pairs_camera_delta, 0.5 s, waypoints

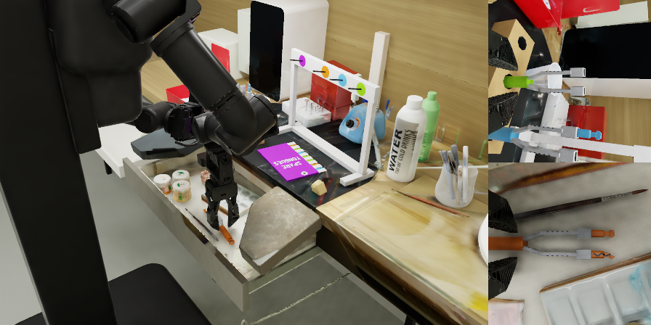R -61 196 1393, 3 88 48, 90 -24 37, 32. L -40 -161 1505, 54 -20 81, 83 28 -48, 28. Camera 737, -1 -85 -52

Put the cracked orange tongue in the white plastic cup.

R: position x=-2 y=+2 z=+4 rotation rx=-1.0 ry=-0.2 rz=-0.2 grip=-32 | L: position x=-1 y=+0 z=+0 rotation rx=-0.7 ry=+0.2 rz=-0.5 grip=+1
